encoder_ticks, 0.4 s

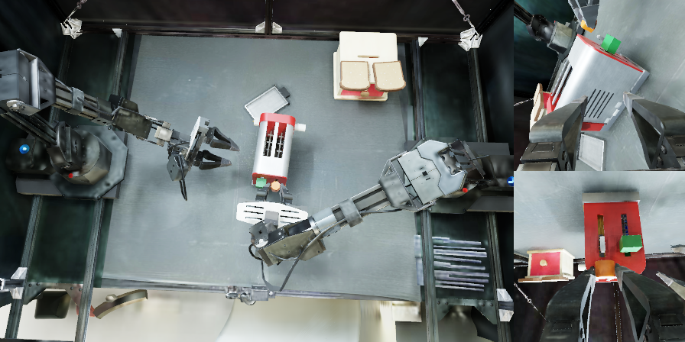R joints 26 35 -19 -37 99 -54, -73 -29 135, 70 -7 -71, 10 99 1, 21. L joints 13 1 64 32 -47 44, 8 80 114, -20 -92 -34, -47 40 -79, 41. Camera -277 1 1035, 26 2 -97, 4 -100 -1
2342,2441,1831,1630,3173,1434,21,2196,2056,2775,2408,1508,2550,41

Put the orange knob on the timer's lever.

2329,2433,1852,1633,3157,1437,0,2196,2056,2775,2409,1508,2551,42
